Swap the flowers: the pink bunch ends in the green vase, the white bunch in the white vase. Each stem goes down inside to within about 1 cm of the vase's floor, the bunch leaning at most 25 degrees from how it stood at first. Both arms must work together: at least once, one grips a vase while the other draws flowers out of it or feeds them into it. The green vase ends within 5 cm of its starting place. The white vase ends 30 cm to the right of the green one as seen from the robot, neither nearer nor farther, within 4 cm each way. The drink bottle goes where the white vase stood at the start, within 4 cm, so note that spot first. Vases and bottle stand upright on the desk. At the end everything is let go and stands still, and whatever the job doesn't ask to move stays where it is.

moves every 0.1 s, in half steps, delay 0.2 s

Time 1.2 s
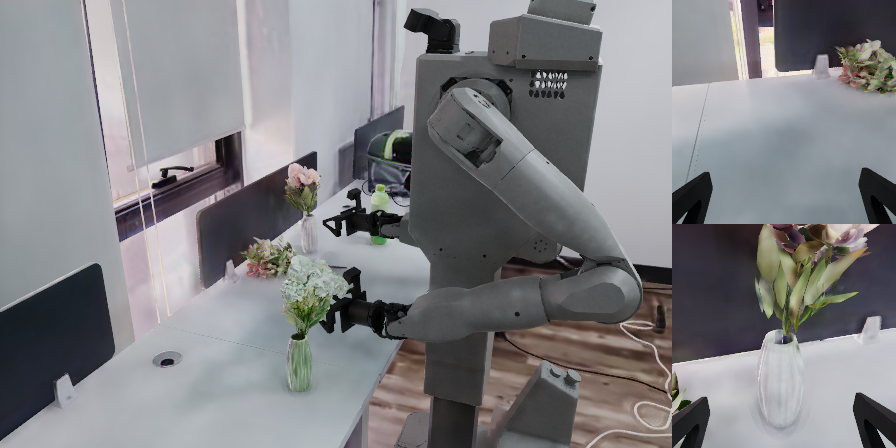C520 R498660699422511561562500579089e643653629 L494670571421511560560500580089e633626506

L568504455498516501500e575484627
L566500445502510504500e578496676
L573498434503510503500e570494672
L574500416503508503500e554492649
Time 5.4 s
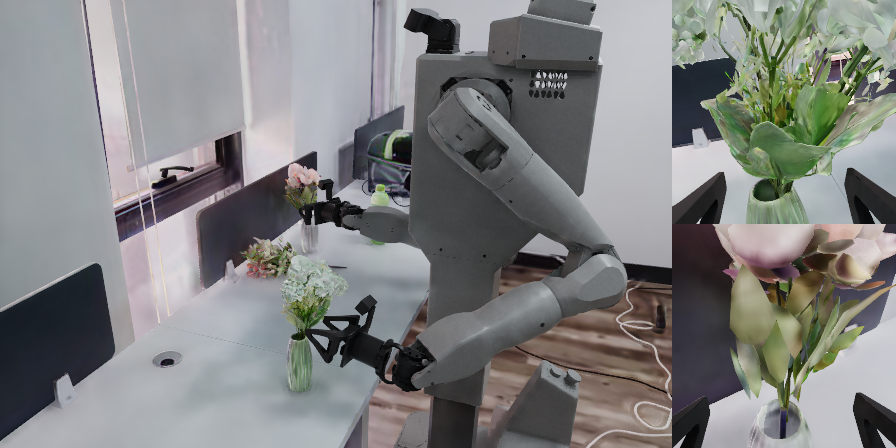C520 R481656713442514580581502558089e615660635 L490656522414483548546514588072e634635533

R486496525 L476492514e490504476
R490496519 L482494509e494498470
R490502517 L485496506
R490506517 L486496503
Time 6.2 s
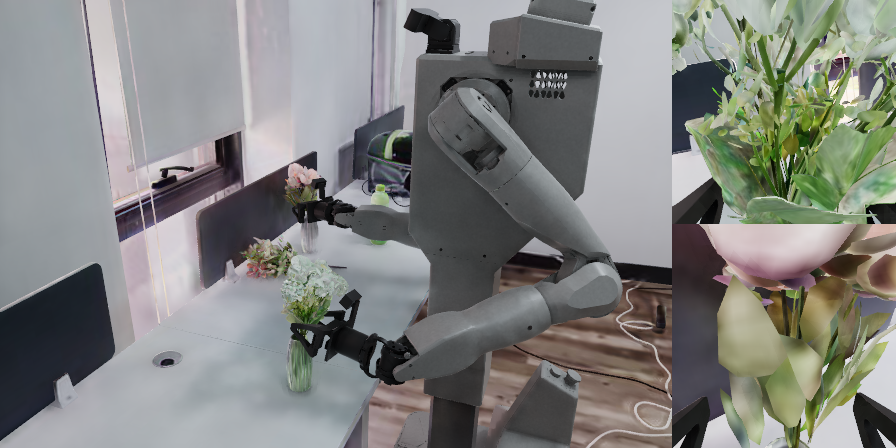C520 R475657719442514580581502558089e609661641 L482655525413483547545516588072e630637528

R494504513 L492498501
R499502507499500498460e501500513 L496498500499500503460
R502504504499500498460e505500511 L497498499499500503460
R504504505500500500460 L498498501501500502460
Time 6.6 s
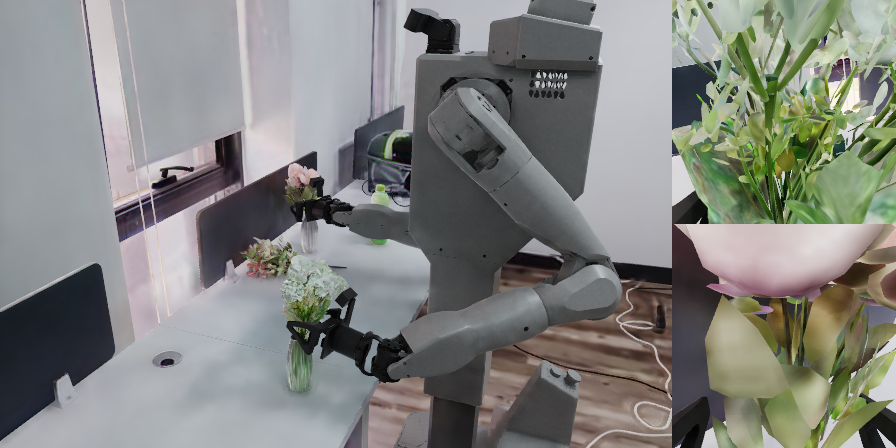C520 R474657721442515580581503558082e607661642 L480655527414483548546516588065e630637526

R500504500500500500460 L498498501500498500464
R499504498499500498462 L499498498500498500479e501496491
R500504500500500500478 L500498500500500500489e500496489
R499502498500498500494 L500500500500502500489
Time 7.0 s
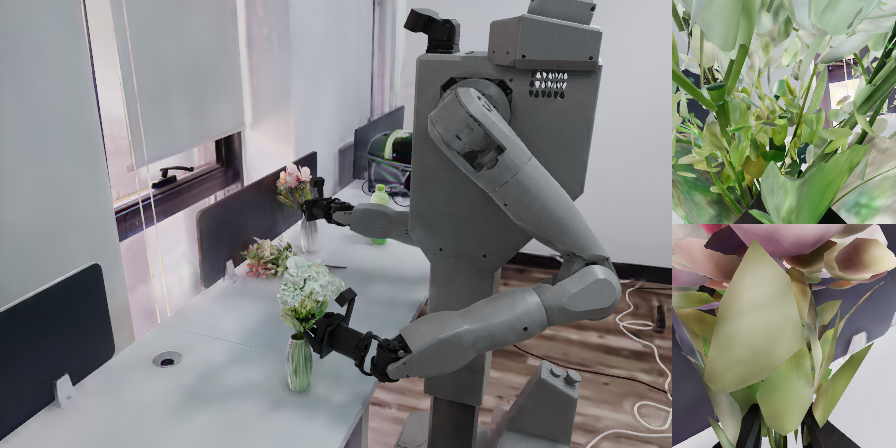C520 R474657722443515581582502558014e608661644 L480655527414483547545516588012e629637526

R499502498500500500495 L501500497500500500489
R500500500500500500495
hold
hold
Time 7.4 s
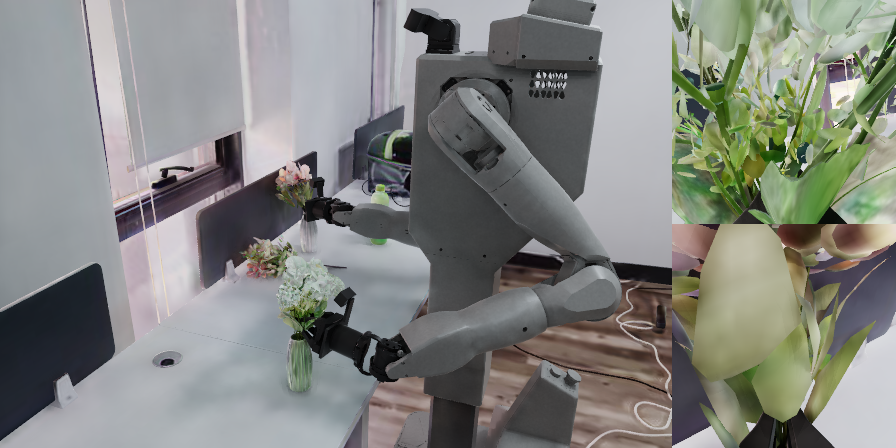C520 R474657722442515580581502558006e608661644 L480654527414483548545516588012e629637525

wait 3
R506468493509500505506 L500466500500500500506
R512434487519500510500 L498432501
R515412483523500514500 L499408503
R518414486523500514500 L500408500
R516414491516500508500 L503408501
R511408495510500504500e494500490 L502404504
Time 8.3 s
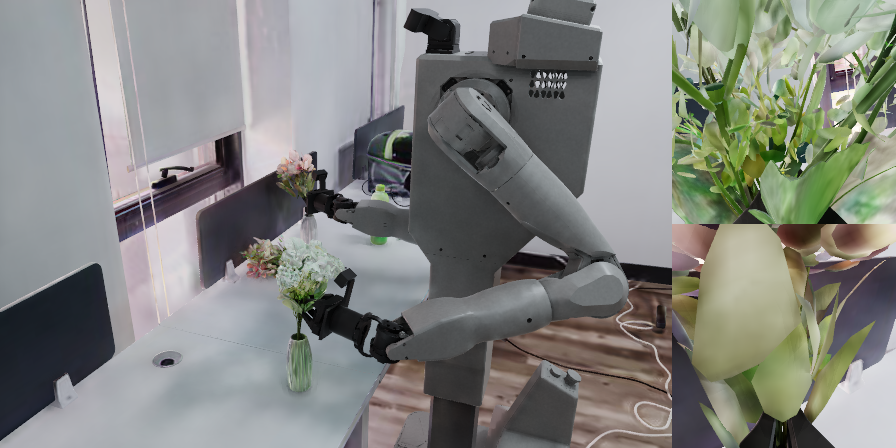C520 R475645719441502581581501559006e610661645 L480641527414482547545516588012e632635523

R507398501506502504500e477500486 L502400504
R502394499 L502400504e501500502
R501432502 L502440504e497506510
R502470504 L500480504
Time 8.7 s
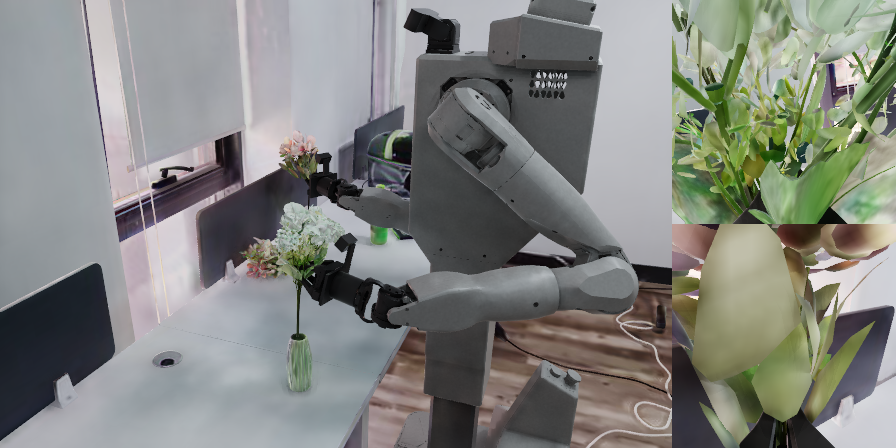C520 R477628717441495580581499559006e610661645 L480622526414483547545516588012e634632520

L500504504
R503508501
R503502501
hold
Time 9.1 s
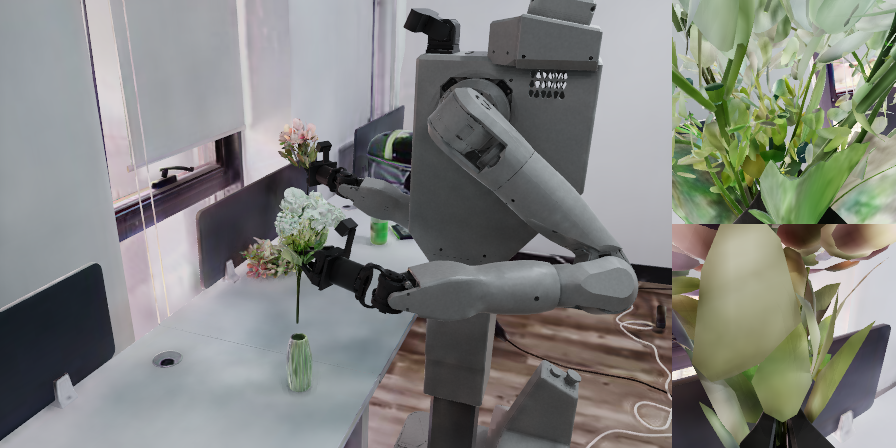C520 R477621717441494580581500559006e607661645 L480617527414483548545517588012e634632520

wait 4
R497500471500486500500 L507500475
R496498441500474500500 L516500448
R500498426501470497500 L518502432501500497500e503498503
R500500425501470497500 L521506435e500504511
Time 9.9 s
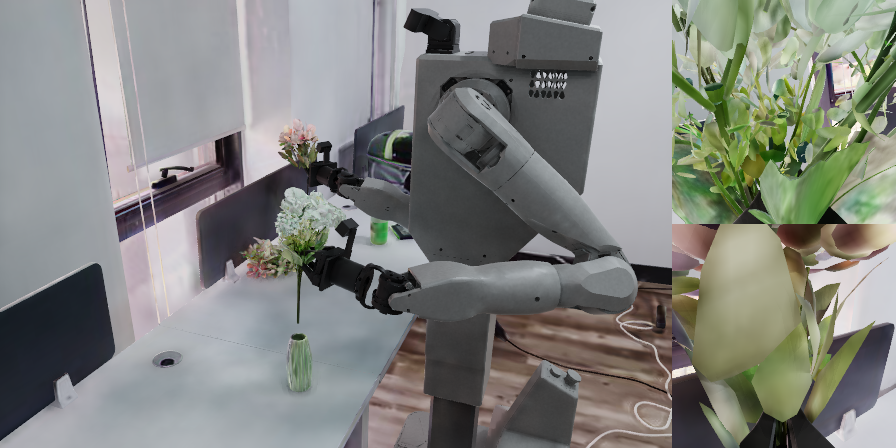C520 R477621715437494578578500563006e609661645 L481616524414482548546516588012e634632520

R499500427502468499500 L518500437
R499498427502468499500 L518502439504500498500
R500498426502470499500 L520504438e493508503
R500498425503470501500 L519502434501500497500e487514510
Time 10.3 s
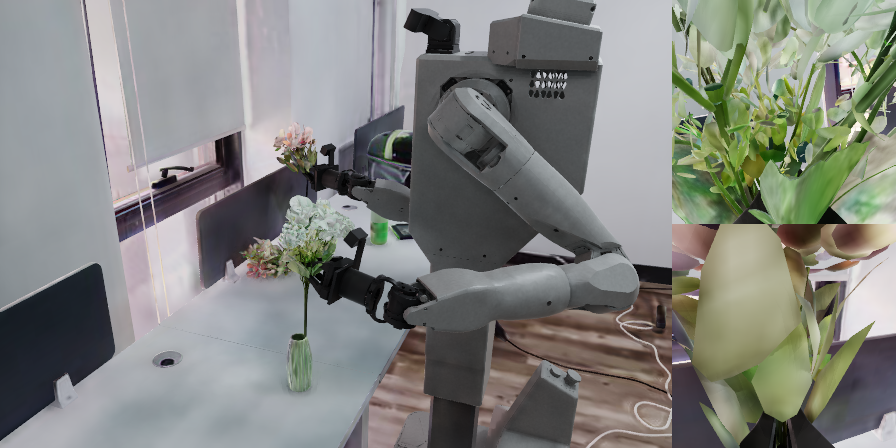C520 R476621700422494562562499578006e619660647 L485617511414483548546514588012e634632520

R498496425503468501500 L515498436
R499498427502468499500 L517502441
R499496429502470499500 L518502437502502499500e482514499
R500496425502468499500 L520500432e477520501
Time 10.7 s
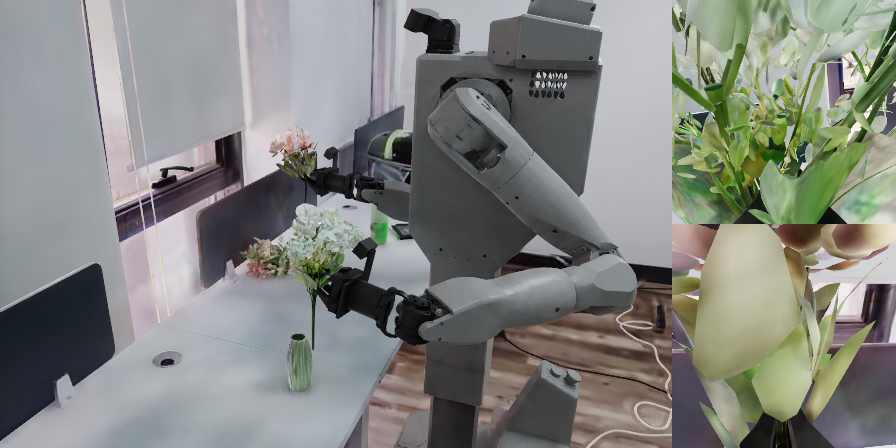C520 R475621685410494544544498590006e626659652 L489617498414483548547513587012e632633520

R499498423502468499500 L514498434504498498500
R500498426502470499500e516494524 L514502443
R498496425501470502500 L516500439501502497500e478514487
R500496425501468502500 L518498432e470520490
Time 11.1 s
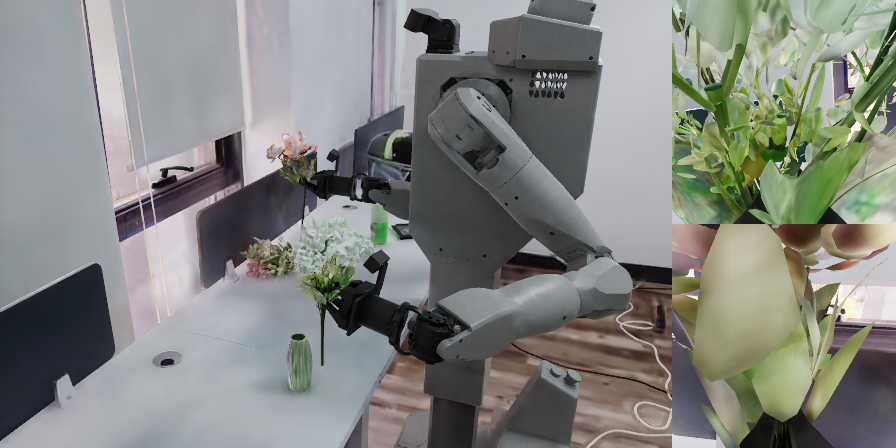C520 R475620670403494524524497597006e630658658 L493617485414483548547511588012e630635519

R500496425502468499500 L512498435504500500500
R499494429502470499500 L513502441
R499492427501470502500 L507496463e475514493
R500494425503470501500 L500494485e474522511
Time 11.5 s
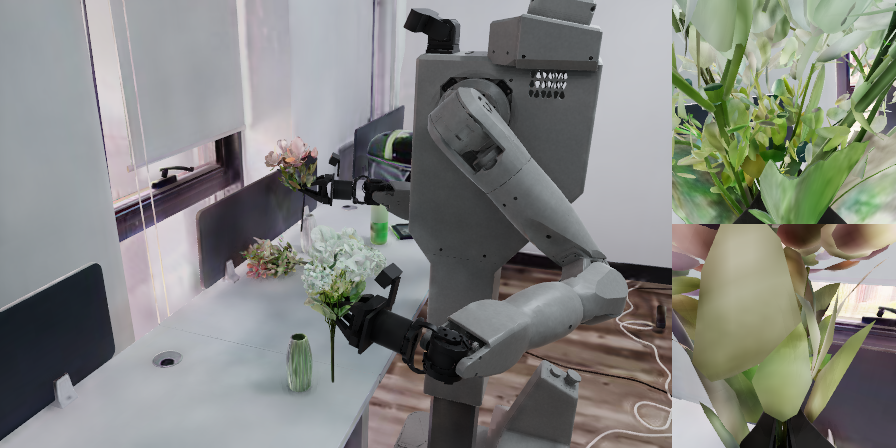C520 R474620655400495502502497600006e632657662 L497618473414484549548509587012e626637517

R500498426502470499500 L493496505
R499496427502470499500 L497504508
R499496429501470502500
R499498427500470500500 Le487514512
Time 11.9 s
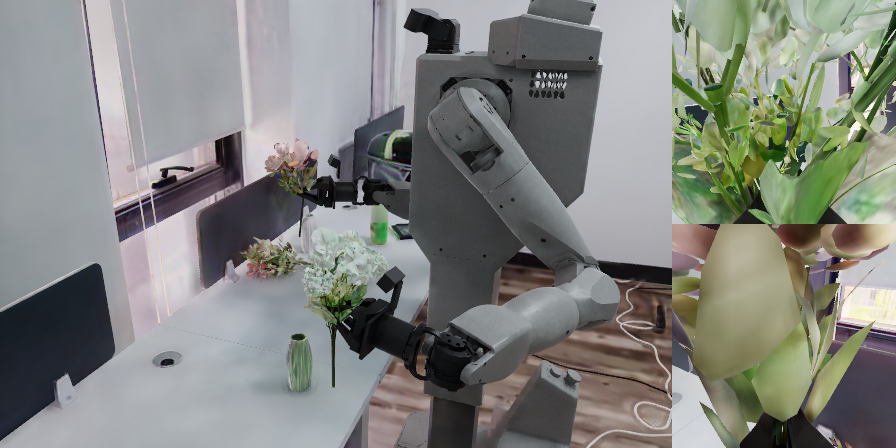C520 R474619639402494481481497598006e629657667 L497617469415483549548509587012e622639516

R499502429502472499500 Le484516513
R501498428502472499500
R501498428502470499500
R501500428502470499500
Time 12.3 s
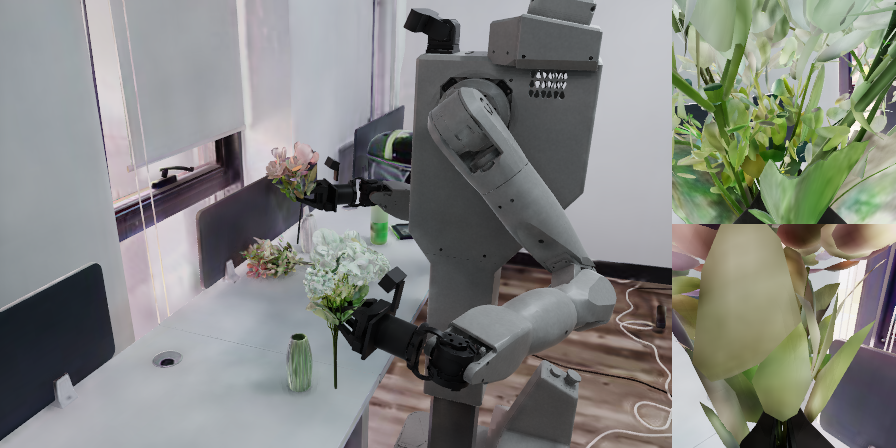C520 R474618624408494461461496592006e624657671 L498617469414484549548509587012e621641517

R502500430501472502500e464504502
R502500430500474500500e464506495
R501498428500474500500 Le487512510
R503496421500472500500 Le487512510
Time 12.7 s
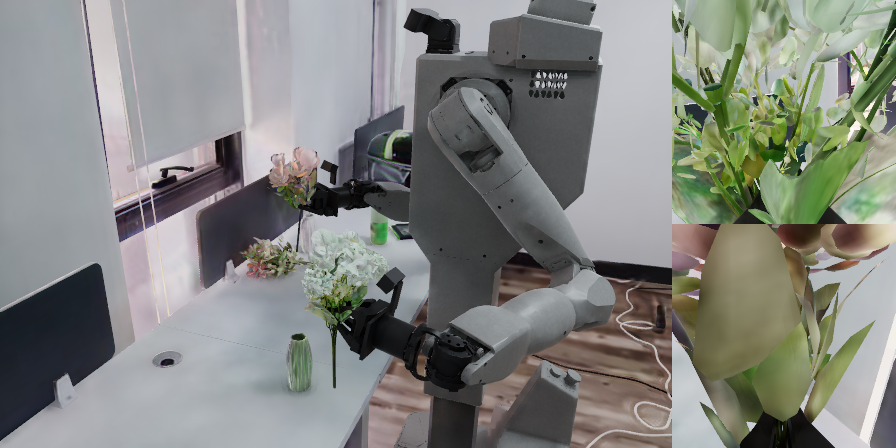C520 R475619610418495443443496582006e617658673 L497617469414484549548509587012e621641517

R501492428500472500500
R501494428500472500500
R502496426501474502500
R502496426498474501500
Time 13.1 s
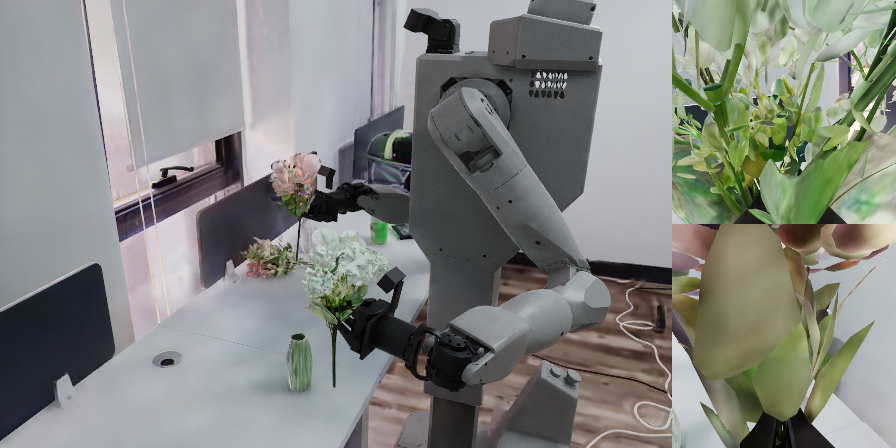C520 R476619595430495428428496570006e609658672 L497617469414484549548509587012e619642519

R503496428498472501500
R501494428500474500500
R501494428501474502500
R504492425498472501500
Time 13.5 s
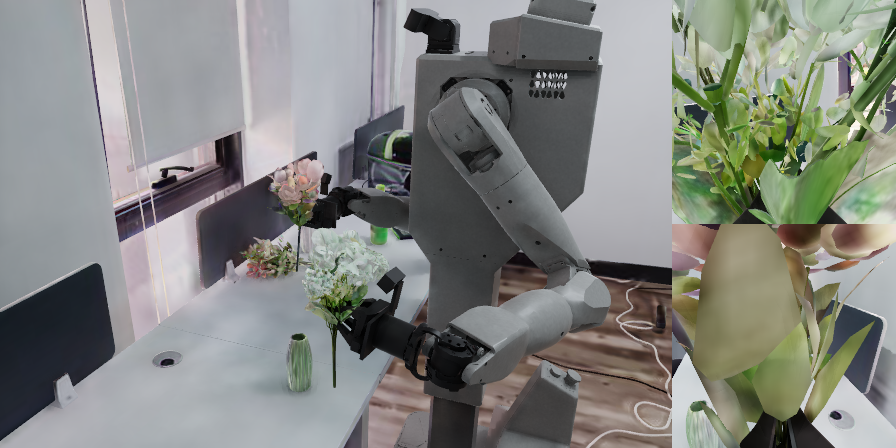C520 R477620580445496416417496555006e599658670 L497617469414484549548509587012e619642519

R502494426498472501500e444498469
R501494428498474501500
R502492426498474501500
R506494424501472502500
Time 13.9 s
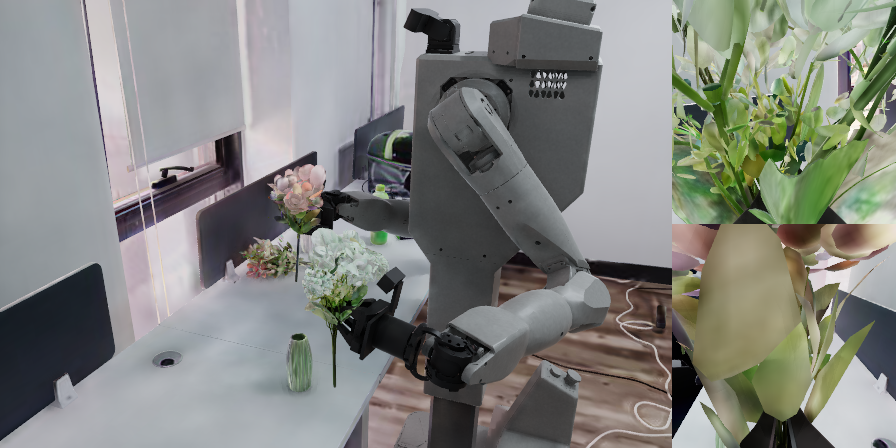C520 R478619566462495408408497538006e588658666 L497617469415484549548509587011e619642519

R503492428501474502500
R501490428498474501500
R504492425498472501500
R505494422498472501500
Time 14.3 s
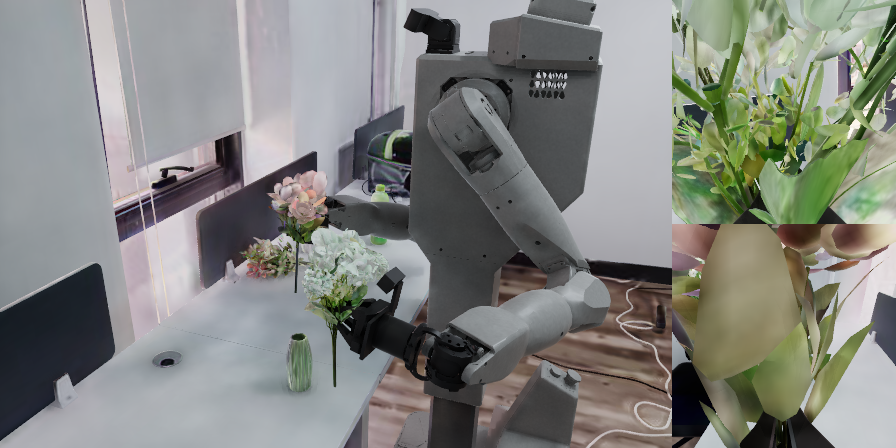C520 R479619551480496402402496520006e577656660 L497617469415484549548509587011e619642519

R504492425498476501500
R503492428498478501500
R504494455500486500500
R502498458500490500500
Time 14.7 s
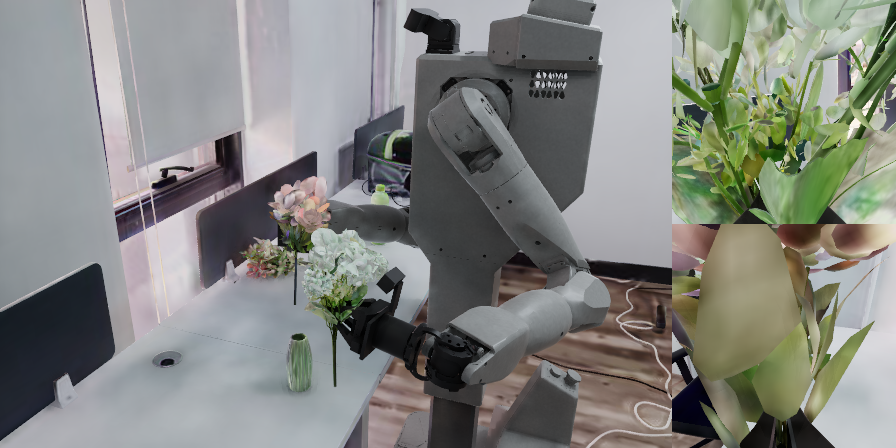C520 R480619536498495400400497502006e566653653 L497617469415484549548509587011e619642519

R506500457500490500500e468484489
R502506456500492500500e467484492
R504498473501494502500
R503496480
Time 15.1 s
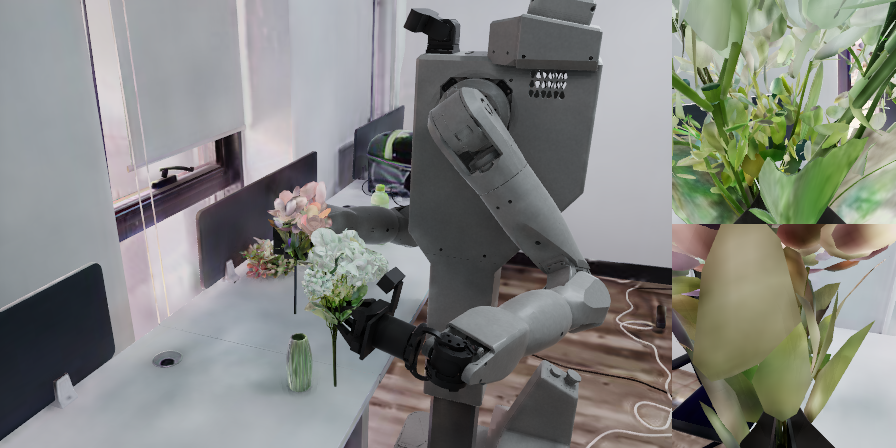C520 R481620527505495400400497495006e560650648 L497617469415484549548509587011e619642519

R501500480
R502504478e483492500
R504500479e481490506
R505502485
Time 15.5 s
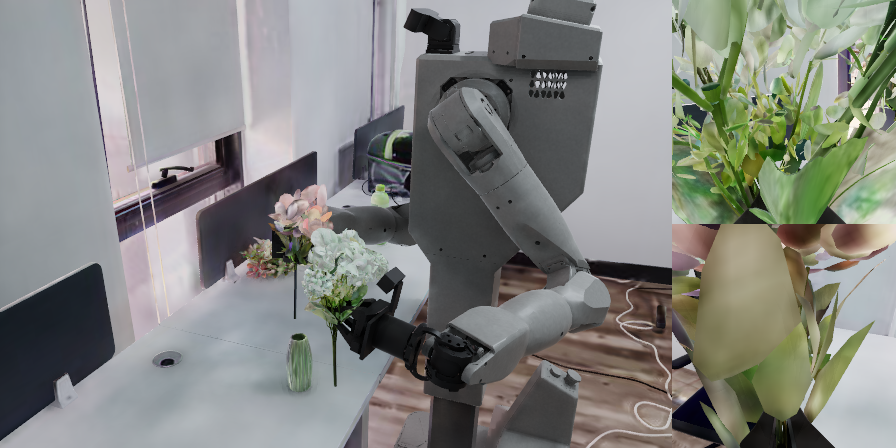C520 R481620523507495400400497494006e557649647 L497617469415484549548509587011e619642519

R500502489
R498502486
R502500484498498501500e482490503
R502498488e481490508
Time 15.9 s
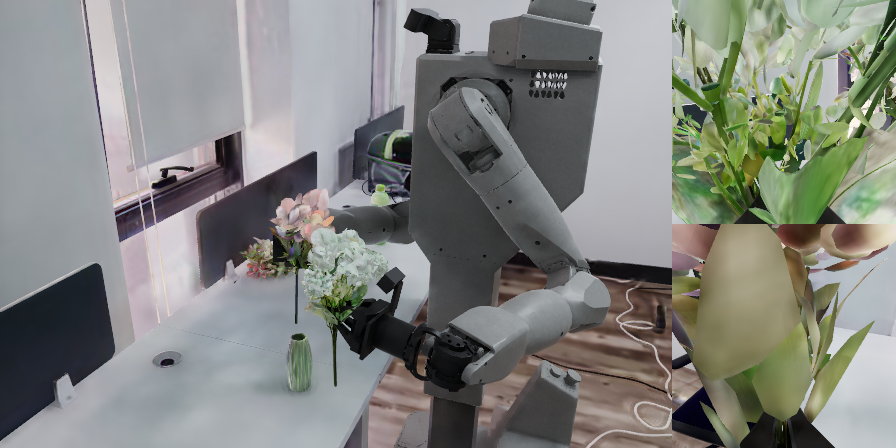C520 R482621520507496400400497493006e554648647 L497617469415484549548509587011e619642519

hold
hold
hold
hold
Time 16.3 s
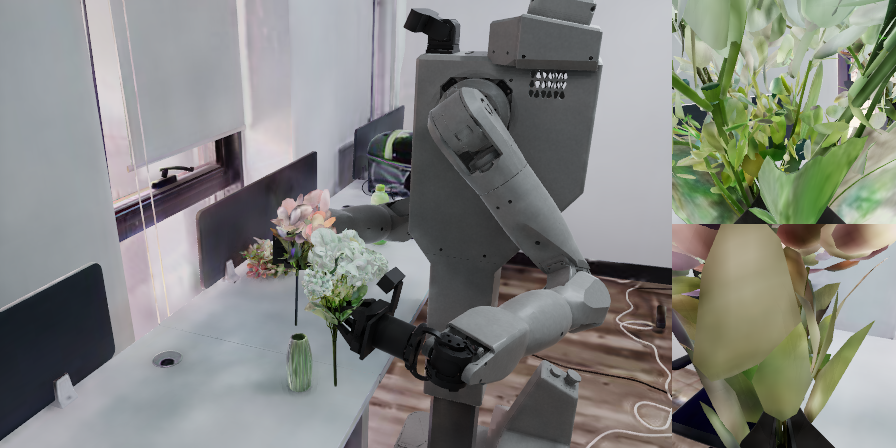C520 R482620517508495400400496492006e552646647 L497617469415484549548509587011e619642519

hold
R501516502504500500500
R501530502508500499500
R499540503511500500500
R501546502511500500500
R500548500507500501500e492494518
R500548500e494496517
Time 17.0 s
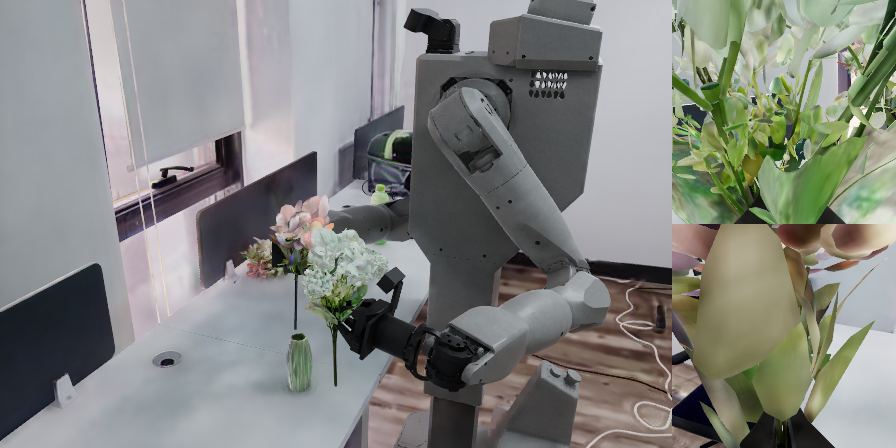C520 R482624518508498400400496492006e552646648 L497617469415484549548509587011e619642519

R498560505
R496568506
R498576505
R503578503
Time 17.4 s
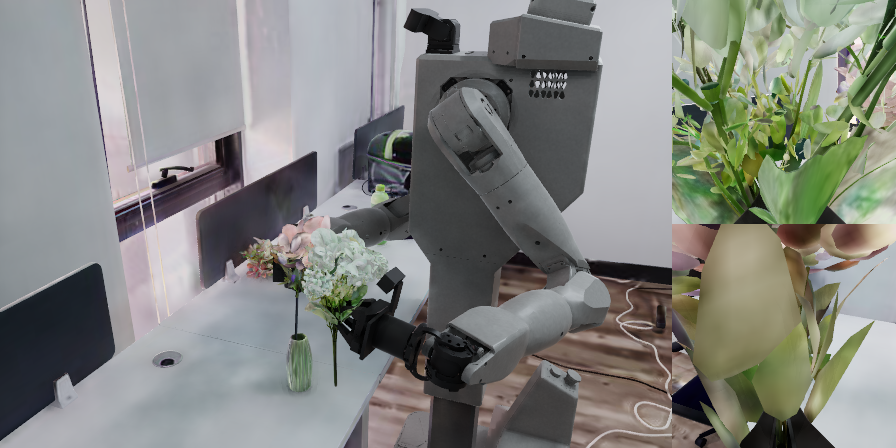C520 R481634517508500400400495492006e552646650 L497617469415484549548509587011e619642519

R507572501
R505558502
R503546501
R502526499
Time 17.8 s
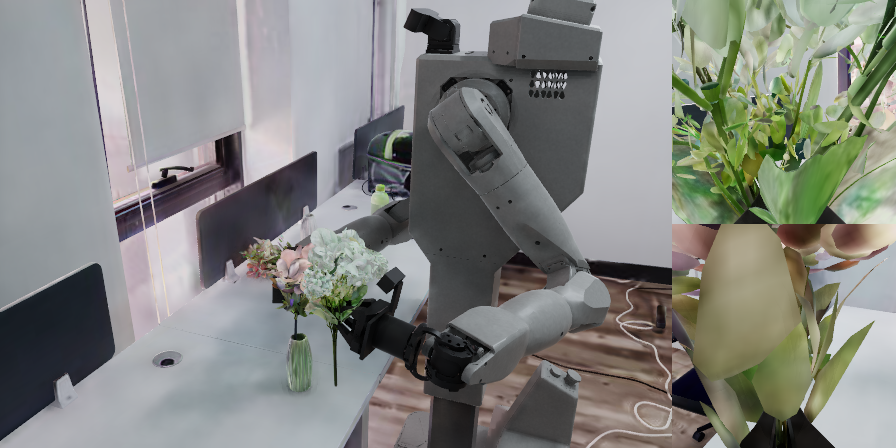C520 R481647518507501400400496493006e554647649 L497617469415484549548509587011e619642519

R504524498e491496506
R504524500e490494508
R503522501
R495520504
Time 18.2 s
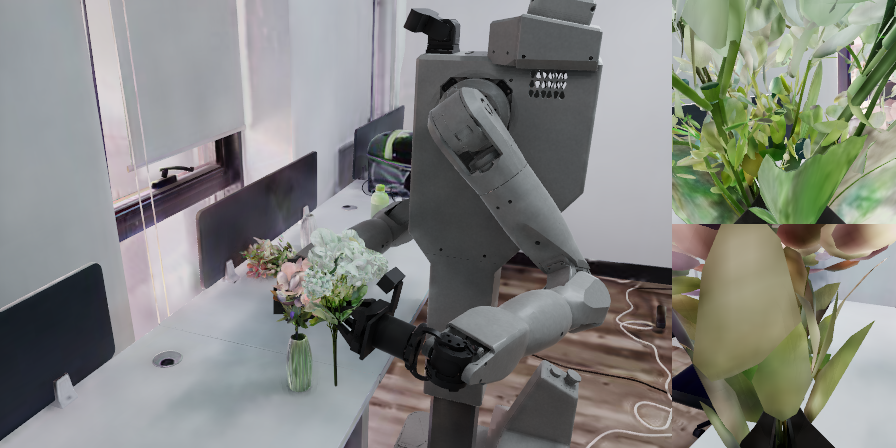C520 R482654518508501400400496492006e555648649 L497617469415484549548509587011e619642519

R495516504
R499516503
R500516500
R500514500
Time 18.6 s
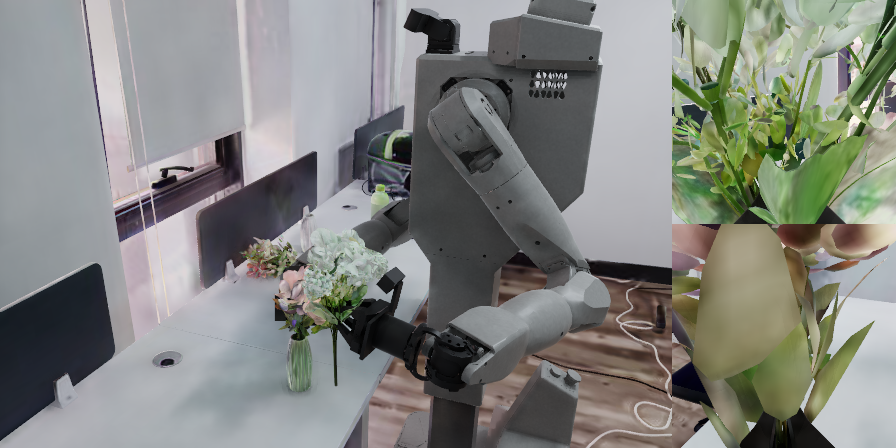C520 R482658518508501400400496492006e554648649 L497617469415484549548509587011e619642519

R500510500
R502506499e491496506
R502506499e491496506
R502506499
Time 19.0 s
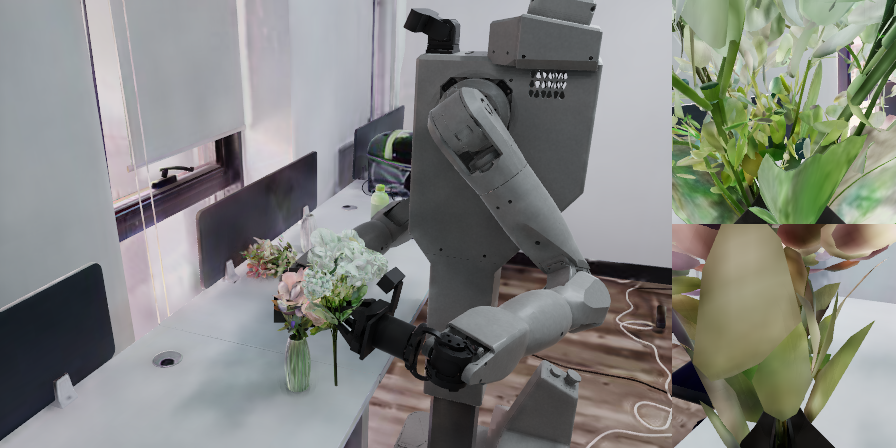C520 R481659519508500400400496492006e554647649 L497617469415484549548509587011e619642519

R499506503
R501504502
R500504500
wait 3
R500502500502500499540
R500502500502500499540
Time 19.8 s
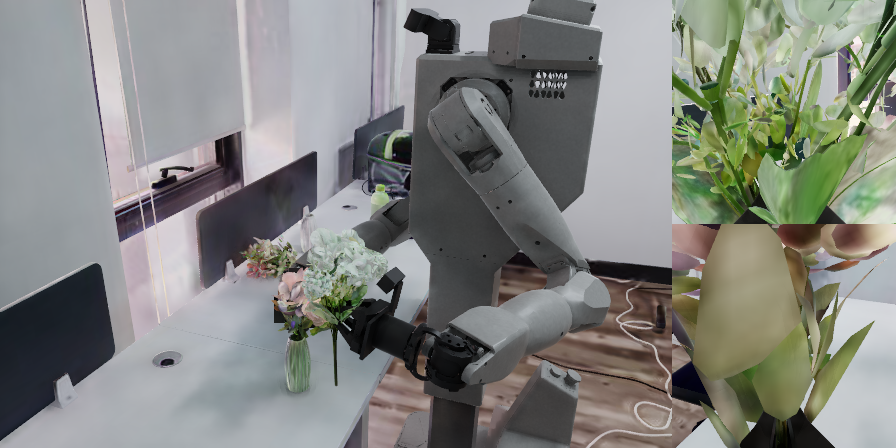C520 R482658518508500400400496492006e553647650 L497617469415484549548509587011e619642519

R501502502499500498540
R501500502499500498534
R500500500500500500521
R498498501500500500508
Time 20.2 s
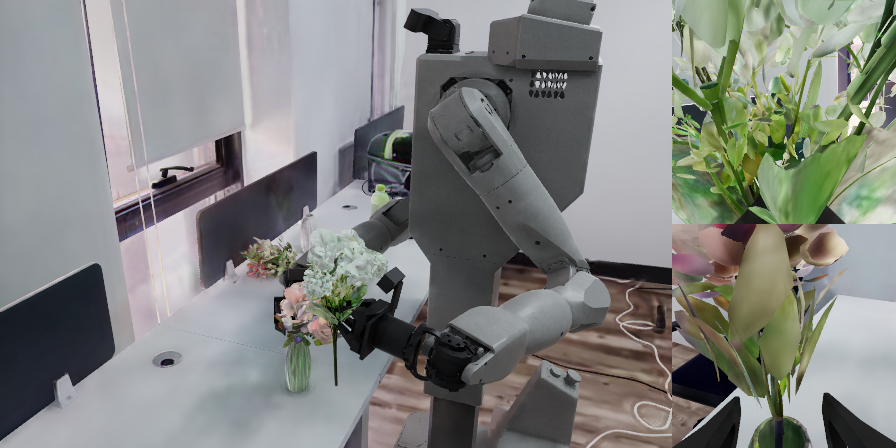C520 R482659518508501400400496492057e553647650 L497617469415484549548509587011e619642519

hold
hold
hold
hold
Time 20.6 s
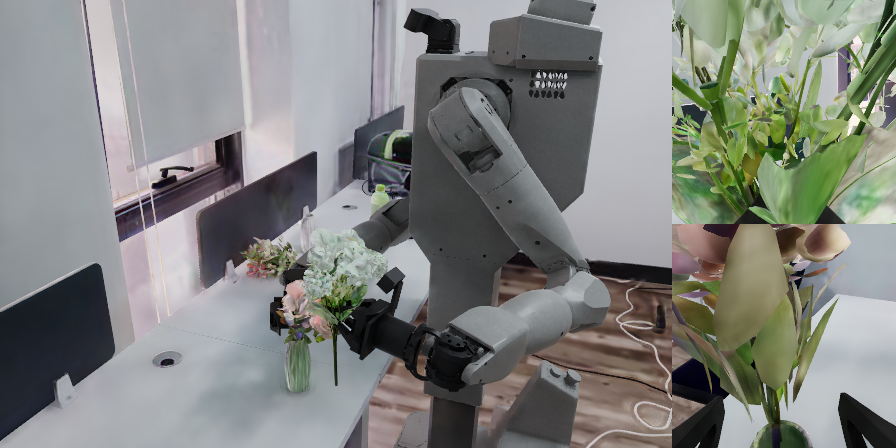C520 R482659518508501400400496492071e553647650 L497617469415484549548509587011e619642519

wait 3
R499500529497500499500
R495500558
R493508578499500498500
R487510585498502496500
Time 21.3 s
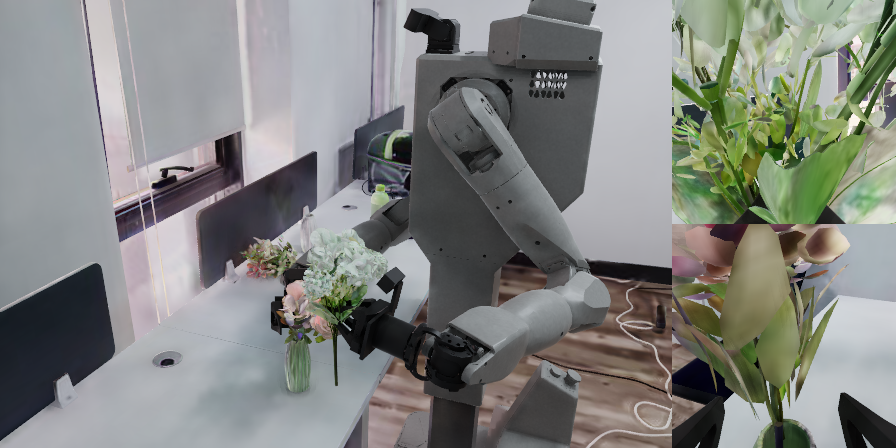C520 R482659520509500400400497491071e554647652 L497617469415484549548509587011e619642519

R490508582
R495502578497500499500
R494500576497504499500
R495500578497506499500
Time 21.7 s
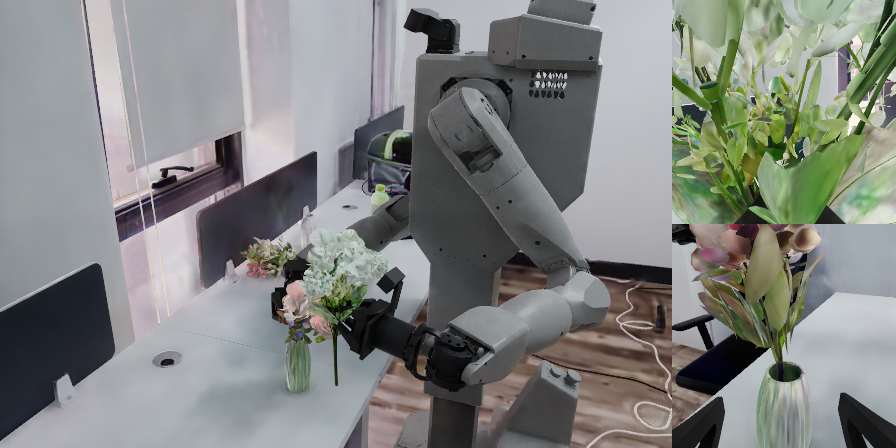C520 R481661536509499400400500491071e557648662 L497617469415484549548509587011e619642519

R499500578499510498500
R502502579499514498500
R507500577501520497500e565514554
R512502577504524498500e576514554
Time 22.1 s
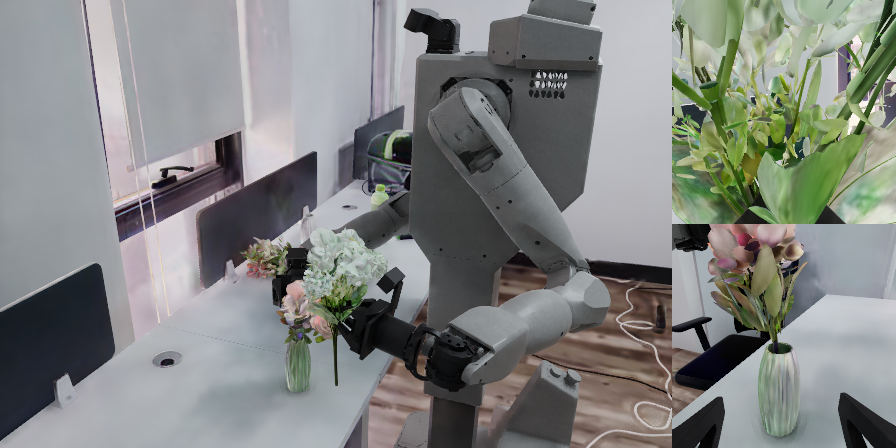C520 R479659551503498400400500497071e562648673 L497617469415484549548509587011e619642519

R517500575502526499506
R519500574504526498506
R519500574503526497505
R517496575504528498500
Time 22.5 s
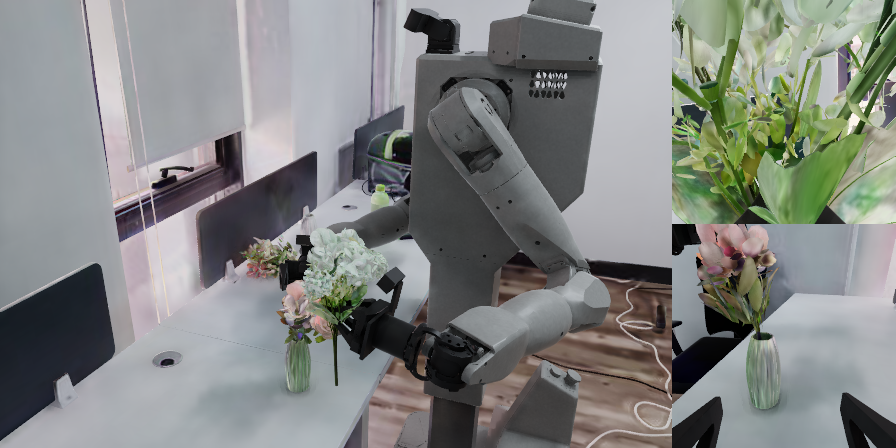C520 R480657566486498401401500514074e575650684 L497617469415484549548509587011e619642519

R514496576504528498500
R519496574504526498500
R519498574504528498505e582496532
R519498574504528498505e582494527
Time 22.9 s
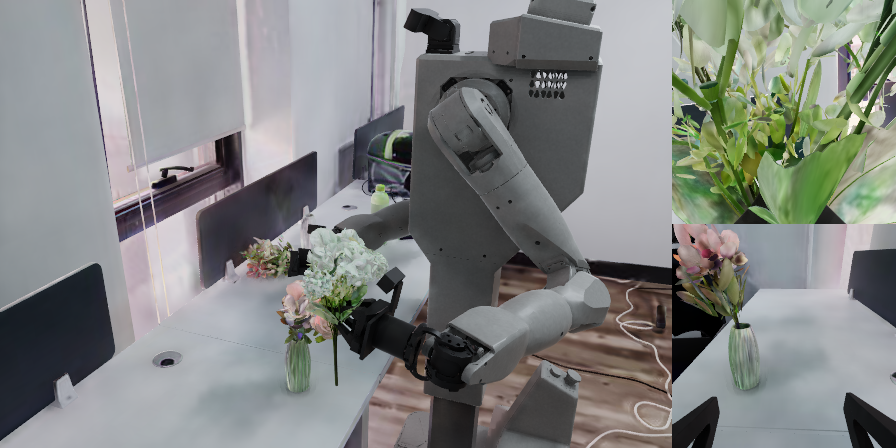C520 R482655581466500406406501534077e590649693 L497617469415484549548509587011e619642519

R520498570503528497505
R520500570503526497500
R520498572504526498500
R516498576504528498500
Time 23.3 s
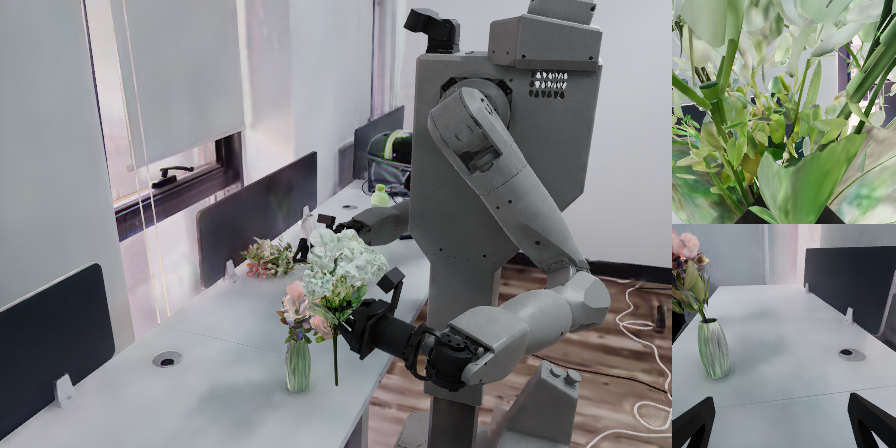C520 R484653596447502415415501553083e604647700 L497617469415484549548509587011e619642519

R516500576504530498500
R518502570503530497500e573486509
R519504568501530497505e571486504
R519504568501530497505
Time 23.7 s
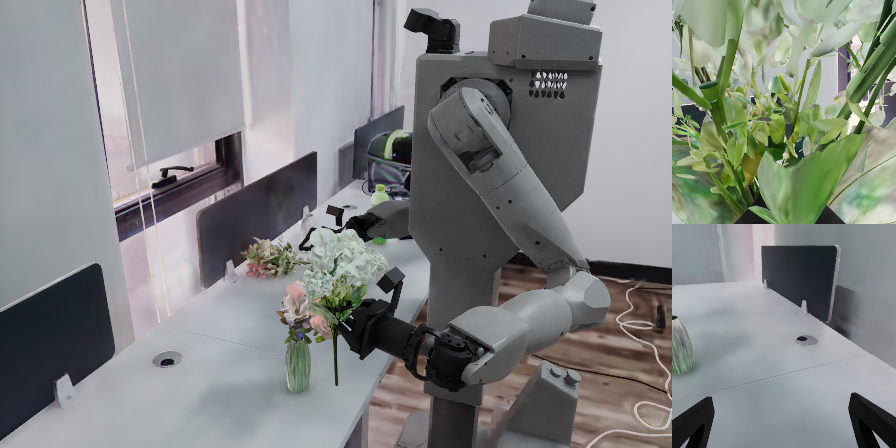C520 R485652611430504428428500570084e617644705 L497617469415484549548509587011e619642519

R518508570503530497500
R516506571502532499500
R514506572502534499500
R517510569501534497500
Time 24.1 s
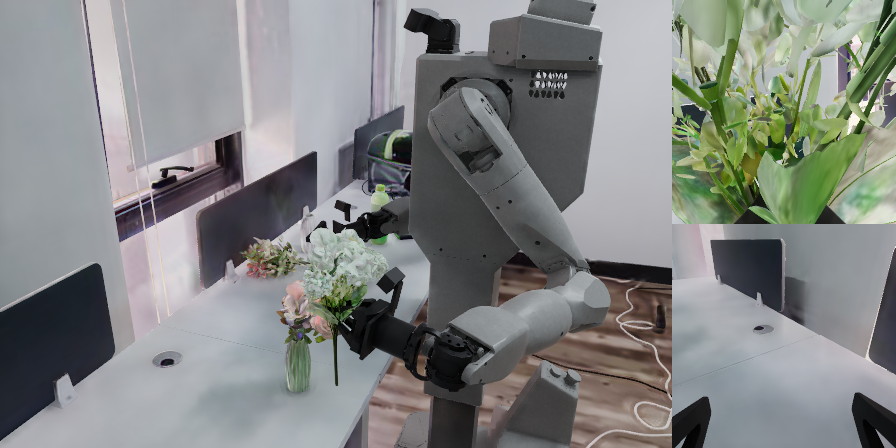C520 R487653626416506446446501584088e629641706 L497617469415484549548509587011e619642519

R516512567501534497500e554496478
R513512570499534498500e549500472
R513514568498536496500
R512512562498536496500
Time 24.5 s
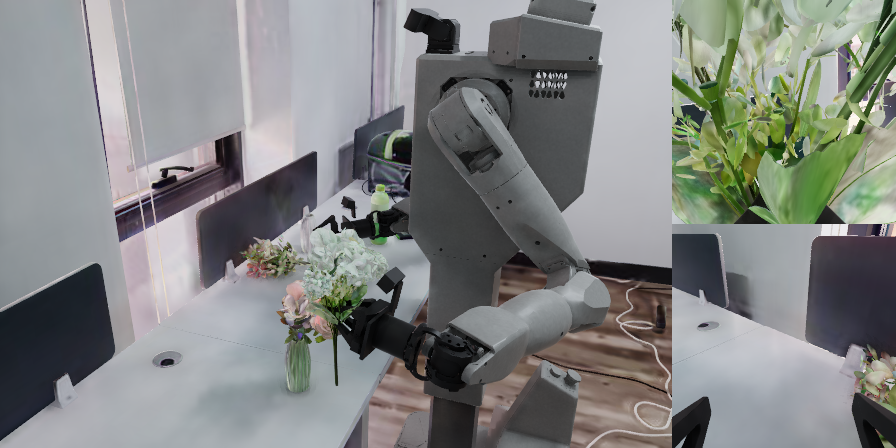C520 R489654643405508470470499595088e638639704 L497617469415484549548509587011e619642519

R512510562499534498500
R510508567500536500500
R510512567500536500500
R511514565499534498500
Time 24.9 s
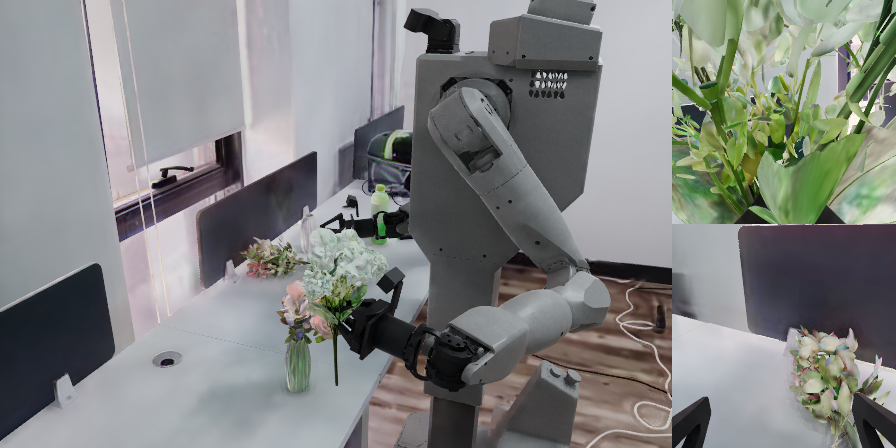C520 R491656657401509496496500600088e645639700 L497617469415484549548509587011e619642519

R511520565499530498500
R513522568499528498500e518512460
R514528568499526498500e517510463
R517530562500526500500
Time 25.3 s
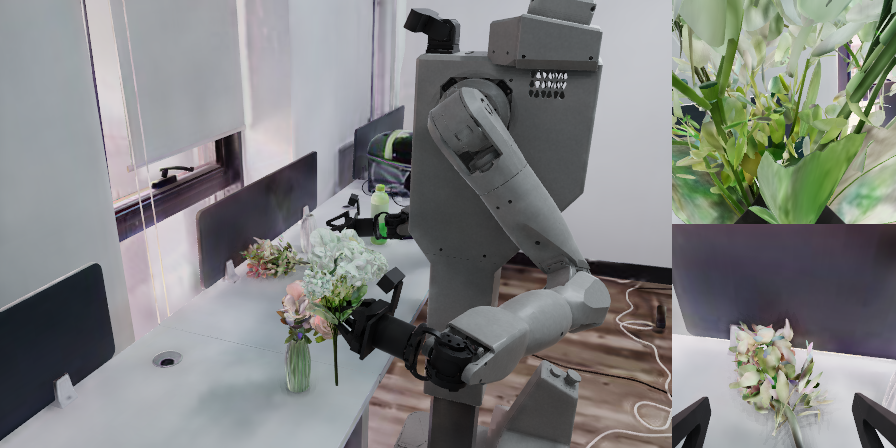C520 R492658672402510519519499598088e648641694 L497617469415484549548509587011e619642519

R518534560500522500500
R517534562500520500500
R517528562500518500500
R513526549498514501500
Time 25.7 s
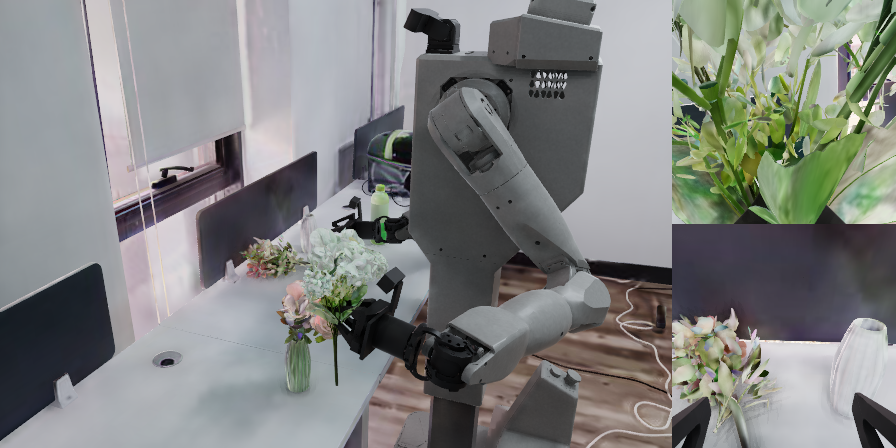C520 R495664685407510535535499594088e651642689 L497617469415484549548509587011e619642519

R512522536498512501500e506506478
R508516519497508499500e504508479
R506512515498506501500
R506510519500506500500
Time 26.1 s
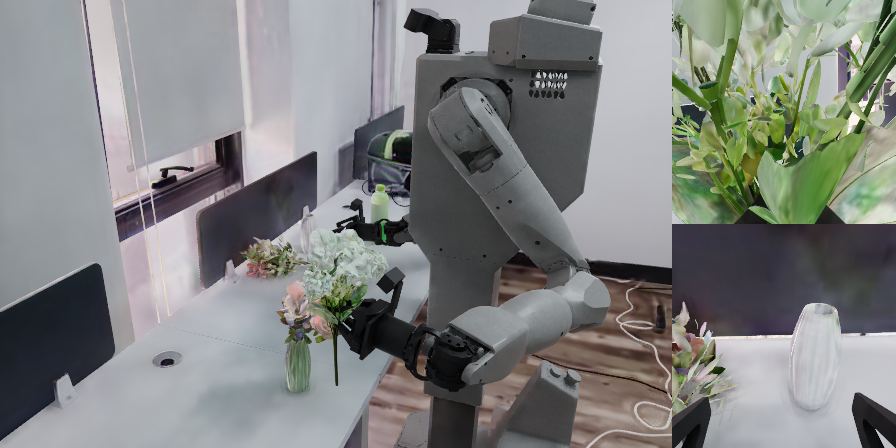C520 R498668695411510544544499590088e652642688 L497617469415484549548509587011e619642519

R506512519
R506510519500506500500
R506508515e502506484
R505508513500504500500
